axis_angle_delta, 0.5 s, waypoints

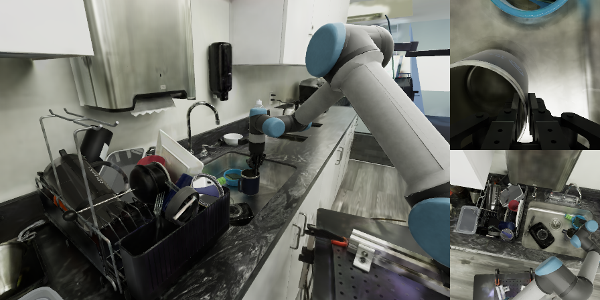R 667 -301 -31, 0 0 -100, -17 -99 0, 7. Camera 242 564 432, 54 -77 -35, -82 -57 -1

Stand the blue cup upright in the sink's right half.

position: 0.0 0.1 -1.6; rotation: -0.75 0.14 -0.65 0.1; gripper: 0.0
